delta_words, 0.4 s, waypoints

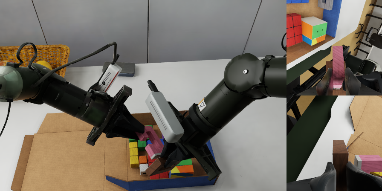R 41 464 244, -56 81 -20, -49 -12 87, 14. L -14 473 320, 84 53 -14, 55 -81 21, 14. Camera 652, 0 75 66, 100 0 0

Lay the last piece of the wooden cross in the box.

R right 34 down 13 away 19 tipnear 6 cw 13 tipright 13 close 14 L left 5 down 17 away 14 tipnear 15 ccw 15 tipleft 8 close 14
